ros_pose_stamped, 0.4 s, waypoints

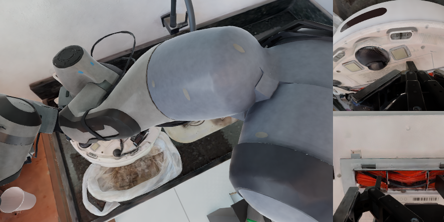R 502 67 250, 0 1 -100, -89 -45 0, 81. L 517 146 262, 4 -47 -88, 100 8 0, 0. Camera 142 -2 947, 40 -18 -90, -42 -91 0
right_pose: {position: {x: 0.5023, y: 0.0670, z: 0.2496}, orientation: {x: -0.852, y: 0.524, z: 0.002, w: 0.003}}
right_gripper: {position: 0.0814}
left_pose: {position: {x: 0.5172, y: 0.1457, z: 0.2616}, orientation: {x: 0.657, y: 0.713, z: -0.167, w: 0.179}}
left_gripper: {position: 0.0000}

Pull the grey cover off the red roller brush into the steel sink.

right_pose: {position: {x: 0.5020, y: 0.0665, z: 0.2500}, orientation: {x: -0.851, y: 0.525, z: 0.002, w: 0.002}}
right_gripper: {position: 0.0236}
left_pose: {position: {x: 0.5154, y: 0.1483, z: 0.2526}, orientation: {x: 0.658, y: 0.714, z: -0.164, w: 0.174}}
